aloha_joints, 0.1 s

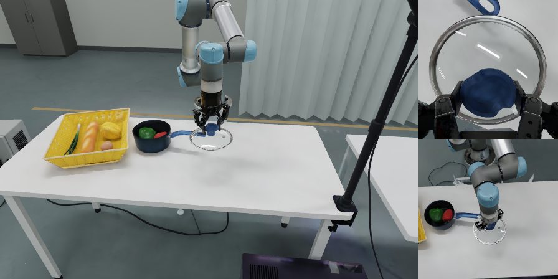R joints 136 -112 -84 -73 90 167, 537 369 177, 0 0 -100, -87 50 0, 62. Camera 1254 875 720, -67 -48 -56, -58 81 0
[2.381, -1.959, -1.473, -1.276, 1.566, 2.912, 0.71]

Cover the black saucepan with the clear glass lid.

[2.245, -1.855, -1.594, -1.262, 1.566, 2.777, 0.24]
